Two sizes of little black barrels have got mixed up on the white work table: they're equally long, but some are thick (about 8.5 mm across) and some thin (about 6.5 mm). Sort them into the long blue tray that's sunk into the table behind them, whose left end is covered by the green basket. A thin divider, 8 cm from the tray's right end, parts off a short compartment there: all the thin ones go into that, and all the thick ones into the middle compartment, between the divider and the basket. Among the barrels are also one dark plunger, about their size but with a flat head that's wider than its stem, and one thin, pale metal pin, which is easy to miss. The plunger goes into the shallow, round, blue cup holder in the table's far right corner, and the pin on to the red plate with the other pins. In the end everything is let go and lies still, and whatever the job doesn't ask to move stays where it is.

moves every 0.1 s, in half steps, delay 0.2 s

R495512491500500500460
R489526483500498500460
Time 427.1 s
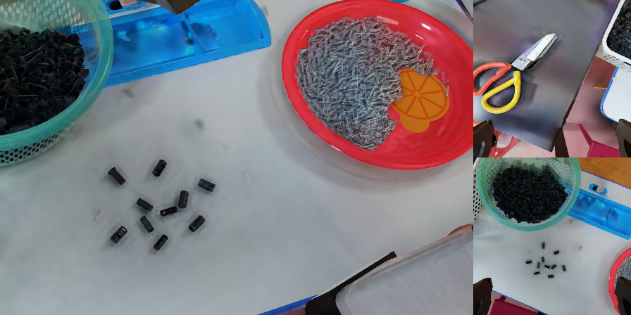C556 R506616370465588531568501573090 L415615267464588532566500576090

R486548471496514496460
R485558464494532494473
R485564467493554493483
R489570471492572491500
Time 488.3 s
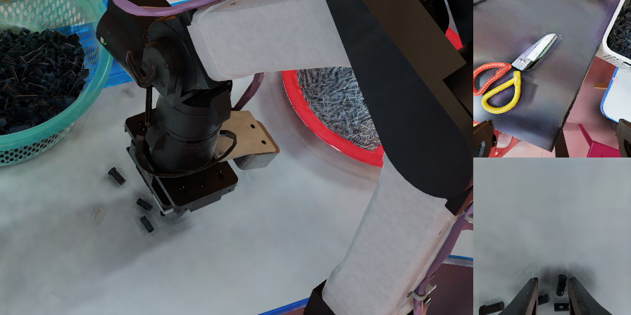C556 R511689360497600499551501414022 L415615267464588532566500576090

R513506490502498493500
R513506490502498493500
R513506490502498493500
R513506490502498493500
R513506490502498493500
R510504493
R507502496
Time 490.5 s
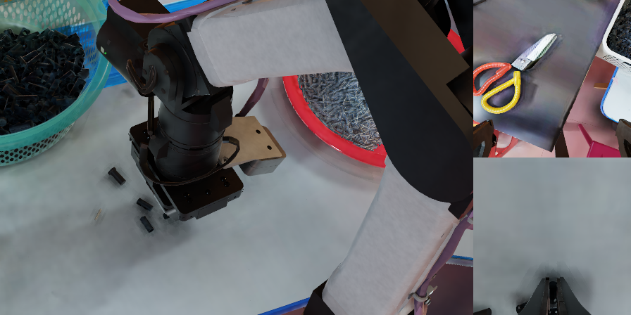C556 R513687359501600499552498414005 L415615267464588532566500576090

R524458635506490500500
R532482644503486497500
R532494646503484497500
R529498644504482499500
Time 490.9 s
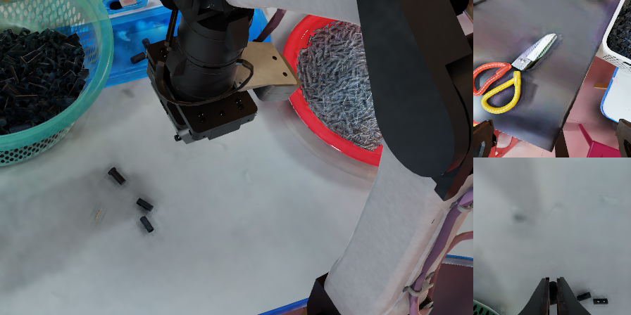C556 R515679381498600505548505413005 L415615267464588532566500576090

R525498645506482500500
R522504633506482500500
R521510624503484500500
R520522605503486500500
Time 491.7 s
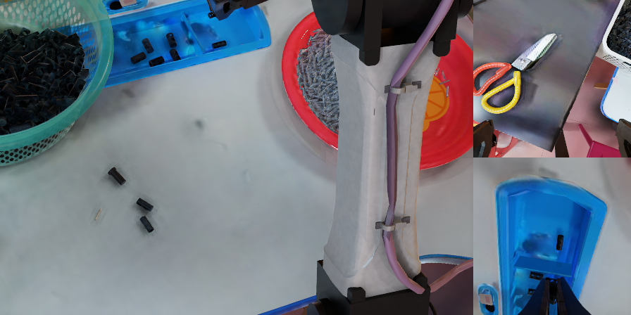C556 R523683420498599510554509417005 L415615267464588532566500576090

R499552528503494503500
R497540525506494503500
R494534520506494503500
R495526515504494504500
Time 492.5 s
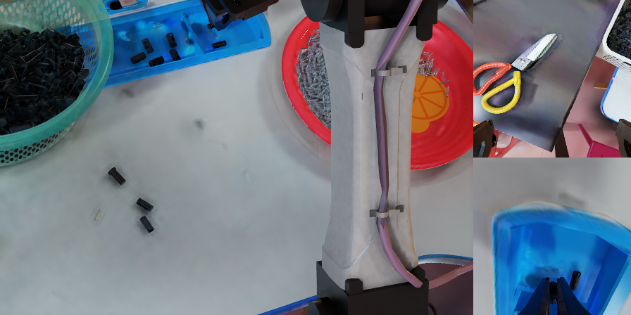C556 R523691423498599510557509418005 L415615267464588532566500576090

R498518504
R498518504
R498518504
R498518504
R498518504
R498518504
R498516504
R500508503
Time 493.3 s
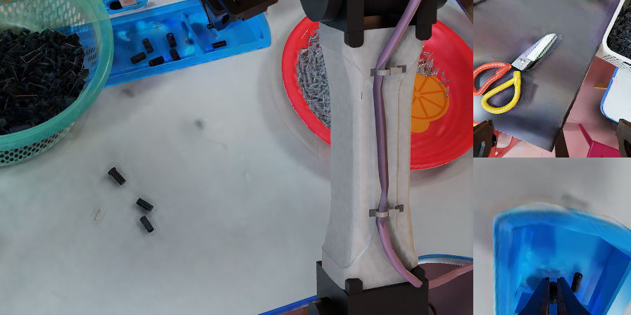C556 R523692423498600510558509419005 L415615267464588532566500576090

R501502504
R500498503
hold
hold
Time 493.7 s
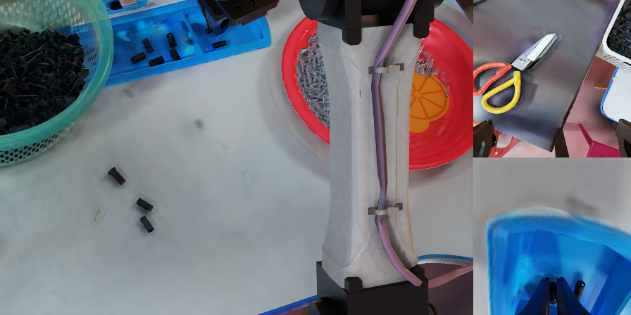C556 R523693423497600509558509419005 L415615267464588532566500576090

hold
R500498500500502500514
R500498500500502500508
hold
hold
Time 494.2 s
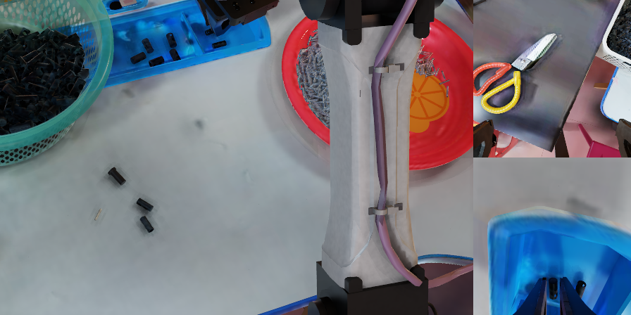C556 R522693423497599510558510419016 L415615267464588532566500576090

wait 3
R497482500
R494466497500498500500
R488436479500494500500
R482404461500488500500
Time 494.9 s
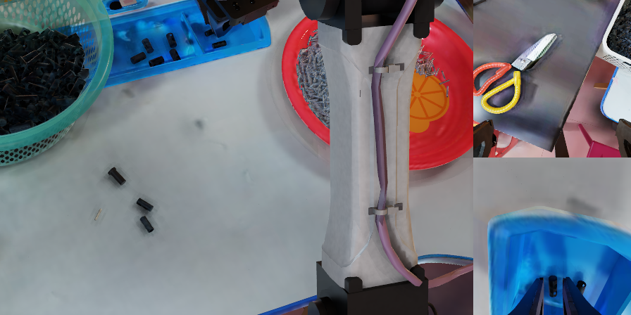C556 R523693423497600509558509419013 L415615267464588532566500576090

R473396420501480499520
R460402380500472500520
R454436348496466498511
R454462342494466497500
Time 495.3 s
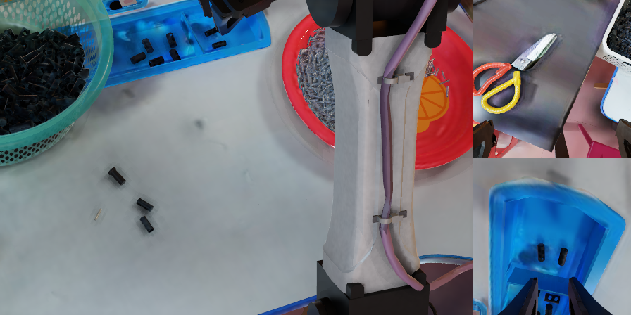C556 R520683413497600508563508423032 L415615267464588532566500576090

R459480351494468497500
R461484360499470499500
R462486379503474500500
R463488389504478502500
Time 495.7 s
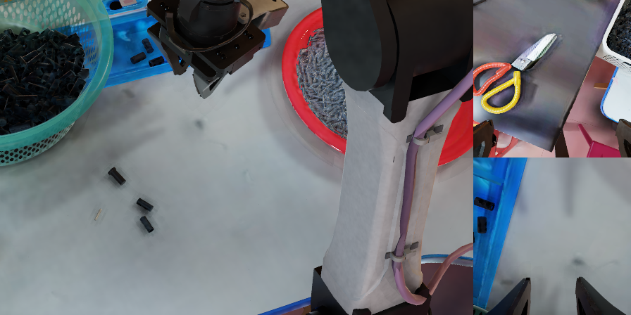C556 R514680386499600500576501435032 L415615267464588532566500576090

R467496404504482502500
R469502413503486500500
R476516432504490502500
R480524447504492502500
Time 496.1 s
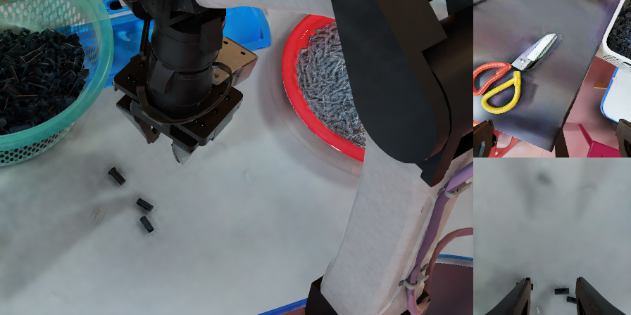C556 R509681367501600498585498447032 L415615267464588532566500576090

R486530471506498503500
R486530488507500504500
R489526503507502504500
R493524507506502503500
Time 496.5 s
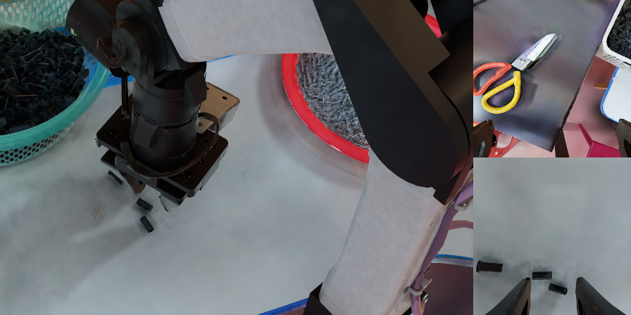C556 R507687359501600498587498450032 L415615267464588532566500576090

R496516504
R497506503
hold
hold
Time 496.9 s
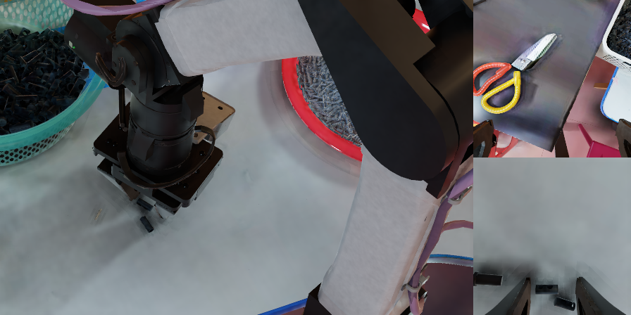C556 R506690360500600499586500450032 L415615267464588532566500576090

hold
hold
R501500499500502500477
R501500499500500500477
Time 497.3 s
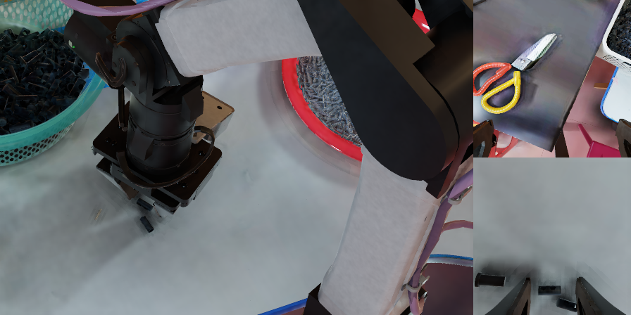C556 R506690360500600499586500449032 L415615267464588532566500576090

R501500499500500500488
hold
hold
hold
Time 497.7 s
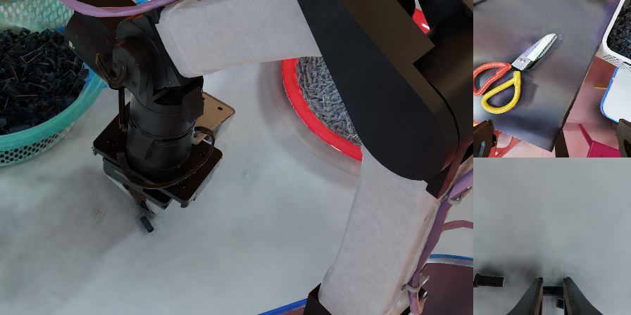C556 R506690360500600499586500449014 L415615267464588532566500576090

R503484503500500500506
R504468507
R515448539501488499500
R520428573506476500500
R531432620510458499500
R544448638510440496500
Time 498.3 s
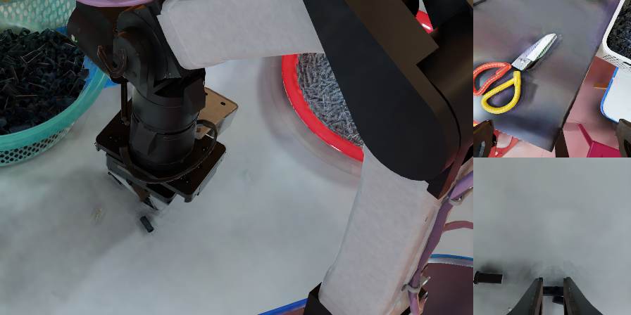C556 R507686364500600499587499450014 L415615267464588532566500576090

R553472645507426490500
R556490646506418489500
R552494644506416489500
R548492645509418492500
